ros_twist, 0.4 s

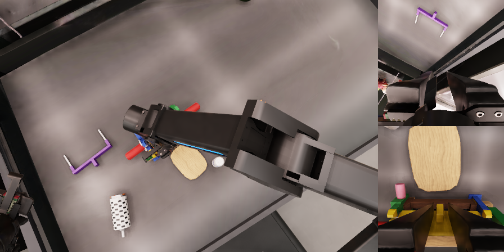R 397 15 56, -6 0 -100, -3 100 0, 21. L 441 310 310, 46 6 -88, -49 85 -20, 23. Camera 298 22 767, 16 -11 -98, -58 -81 -1

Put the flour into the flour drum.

right_twist: {linear: {x: 0.002, y: 0.001, z: 0.020}, angular: {x: 0.00, y: 0.00, z: 0.00}}
right_gripper: {position: 0.021}
left_twist: {linear: {x: 0.000, y: 0.000, z: 0.000}, angular: {x: 0.00, y: 0.00, z: 0.00}}
left_gripper: {position: 0.023}
